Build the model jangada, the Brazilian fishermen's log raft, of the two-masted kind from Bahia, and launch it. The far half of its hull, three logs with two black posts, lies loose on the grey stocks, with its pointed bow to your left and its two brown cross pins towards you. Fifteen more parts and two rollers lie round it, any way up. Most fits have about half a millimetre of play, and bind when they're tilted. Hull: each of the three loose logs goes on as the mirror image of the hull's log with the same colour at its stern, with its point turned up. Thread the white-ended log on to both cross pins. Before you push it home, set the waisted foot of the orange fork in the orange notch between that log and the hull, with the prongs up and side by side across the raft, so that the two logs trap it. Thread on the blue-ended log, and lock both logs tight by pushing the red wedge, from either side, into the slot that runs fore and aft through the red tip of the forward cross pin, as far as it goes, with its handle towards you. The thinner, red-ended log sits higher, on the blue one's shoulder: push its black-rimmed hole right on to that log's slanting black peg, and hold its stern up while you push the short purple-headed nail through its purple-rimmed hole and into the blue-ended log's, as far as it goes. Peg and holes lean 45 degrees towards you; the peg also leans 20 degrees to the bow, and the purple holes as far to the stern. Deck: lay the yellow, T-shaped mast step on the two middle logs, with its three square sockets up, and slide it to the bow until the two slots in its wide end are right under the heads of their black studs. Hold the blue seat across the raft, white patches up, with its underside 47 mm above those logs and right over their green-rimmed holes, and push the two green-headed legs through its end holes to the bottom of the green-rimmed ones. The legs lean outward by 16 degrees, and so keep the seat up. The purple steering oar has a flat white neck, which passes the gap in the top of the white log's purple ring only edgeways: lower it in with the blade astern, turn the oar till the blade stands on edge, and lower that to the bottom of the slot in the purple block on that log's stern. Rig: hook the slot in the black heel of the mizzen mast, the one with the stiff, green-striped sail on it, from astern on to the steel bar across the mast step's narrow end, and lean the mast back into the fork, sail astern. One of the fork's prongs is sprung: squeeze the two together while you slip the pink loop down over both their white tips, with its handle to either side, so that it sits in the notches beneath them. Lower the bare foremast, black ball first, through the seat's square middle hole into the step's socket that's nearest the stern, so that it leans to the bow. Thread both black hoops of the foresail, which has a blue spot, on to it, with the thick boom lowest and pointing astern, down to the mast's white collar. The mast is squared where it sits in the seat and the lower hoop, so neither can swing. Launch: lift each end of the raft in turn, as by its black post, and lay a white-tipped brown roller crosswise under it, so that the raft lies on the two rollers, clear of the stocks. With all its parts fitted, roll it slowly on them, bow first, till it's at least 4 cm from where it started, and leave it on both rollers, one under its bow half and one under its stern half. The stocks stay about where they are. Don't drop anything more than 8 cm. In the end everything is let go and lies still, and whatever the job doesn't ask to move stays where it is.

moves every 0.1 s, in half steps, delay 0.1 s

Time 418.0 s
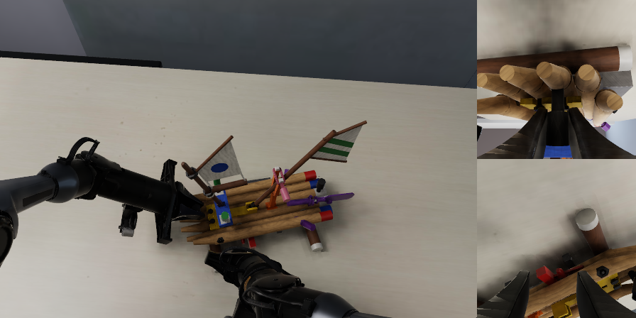C557 R503667304484586548410467528035 L479668329576565504496499600016

R536480502494562557500
R538478502492562559500
R538478502490560559500
R538478502488560560500
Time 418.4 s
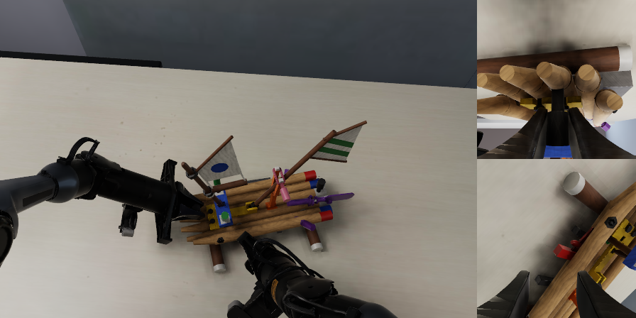C557 R510663304475581554445443560035 L479668329576565504496499600016

R538478502486560560500
R540478500484560562500
R540478498482558562500
R538478498482558560500
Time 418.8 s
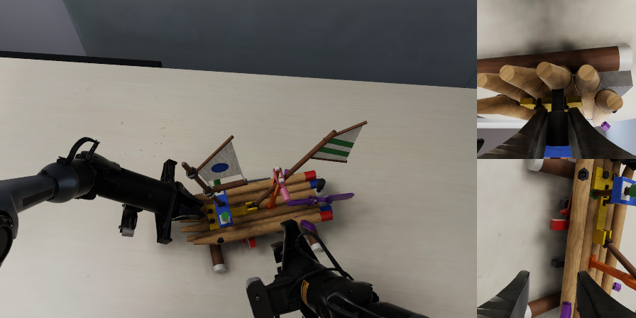C557 R517659305468575558490436577035 L479668329576565504496499600016

R538478498482558560500
R538478498482558560500
R538478498482558562500
R538478498482556562500
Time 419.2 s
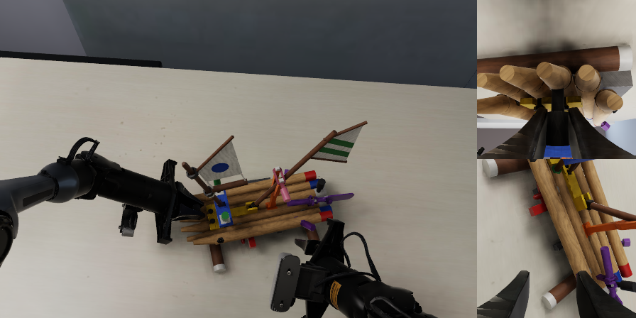C557 R524655305465569563535447577035 L479668329576565504496499600016

R538478498482558564500
R538478500485558566500
R538478500485556566500
R538476500487556566500
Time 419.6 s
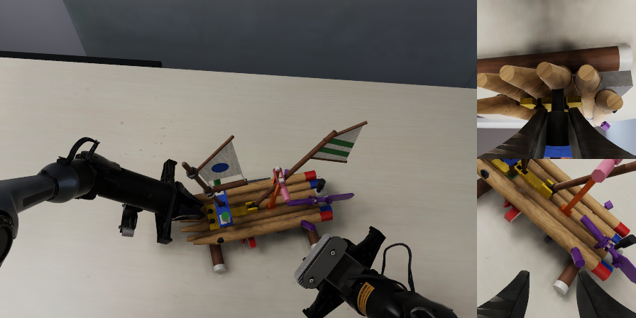C557 R531652305465563569570469565035 L479668329576565504496499600016

R536474500487554568500
R522482500491536547500
R508490499495518527500
R500496498499502508500
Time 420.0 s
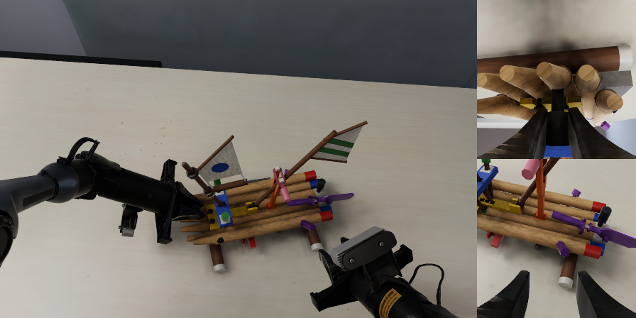C557 R536648305466556575591498542035 L479668329576565504496499600016

hold
hold
hold
hold
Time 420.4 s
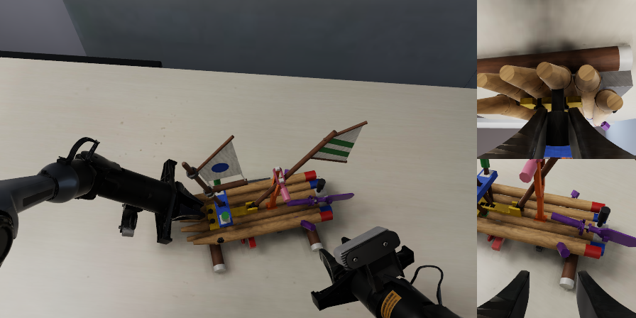C557 R536648305466556576591500541035 L479668329576565504496499600016

hold
hold
hold
hold
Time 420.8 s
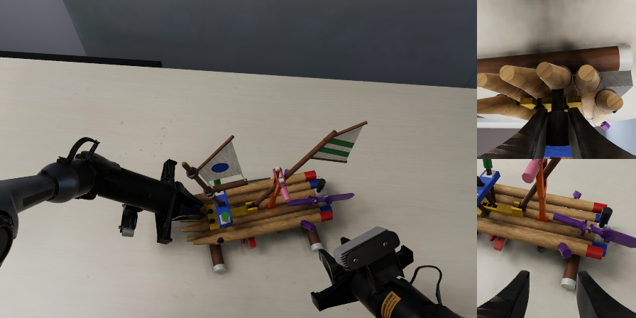C557 R536648305465556575591500542035 L479668329576565504496499600016

hold
hold
L496506496500502500490
L491512493498502502490
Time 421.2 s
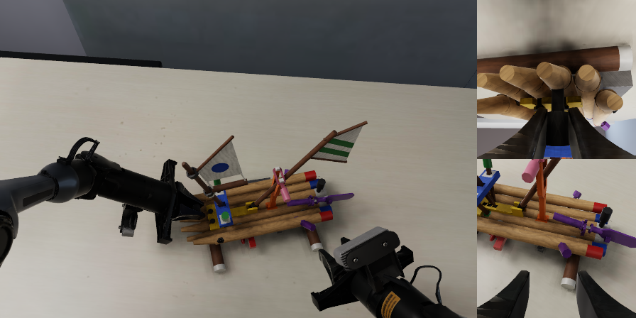C557 R536648305465556575591500542035 L479668329576565504496499600016

L489512491
L485512489
L483506488
L481502488500500502490
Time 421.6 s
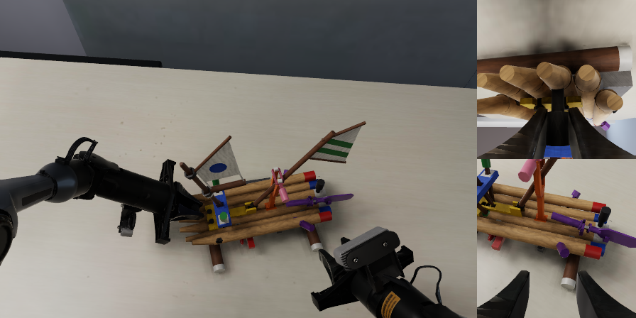C557 R536648305465556575591500542035 L478668329576565504496499600016

L479502488
L479502488
L479502488
L481502488
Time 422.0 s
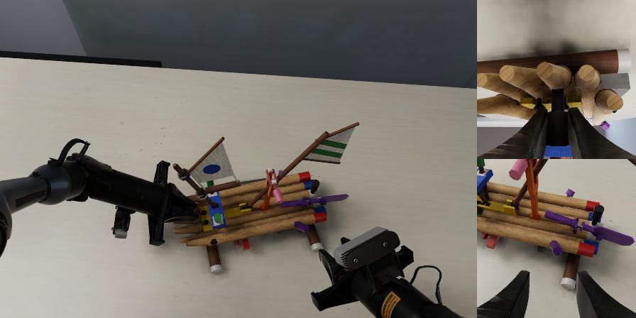C557 R536648305465556575591500542035 L476668328576565504496499600016

L479502488
L481502488
L479502488
L481502488
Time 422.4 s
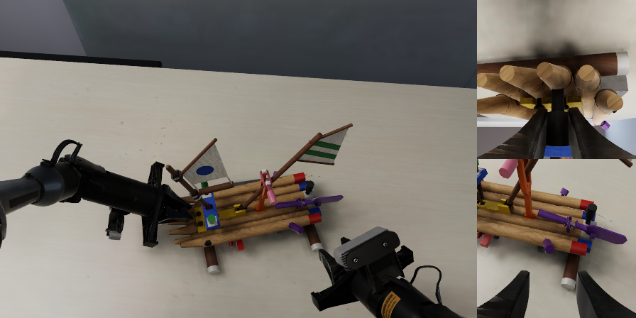C557 R536648305465556575591500542035 L473668328576565504495499600016

L481504488
L481502488
L479502488
L480502486
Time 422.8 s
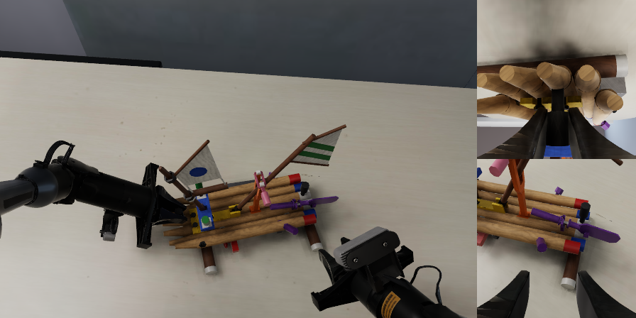C557 R536648305465556575591500542035 L470668327576565504495499600016

L480504486
L481502488
L480502486
L481502488
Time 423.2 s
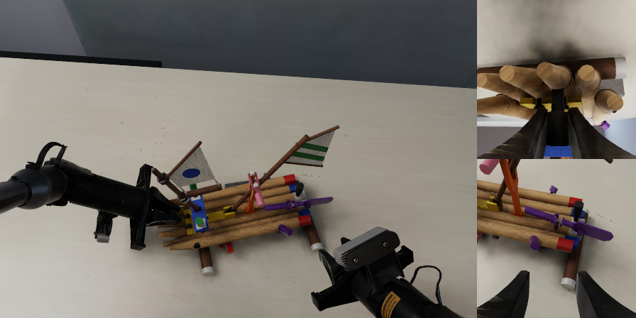C557 R536648305465556575591500542035 L468668326576565504495499600016

L487502491498500502490
L494502497
L498502496
L498502496
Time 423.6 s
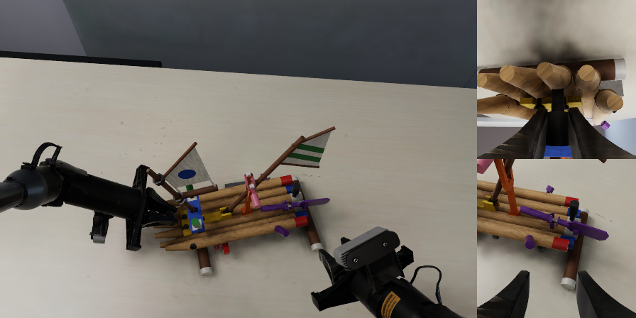C557 R536648305465556575591500542035 L466668326576565504495499600016

L498502496
L498502496
L498502496
L498502496
L498502496
L498502496
L498502496
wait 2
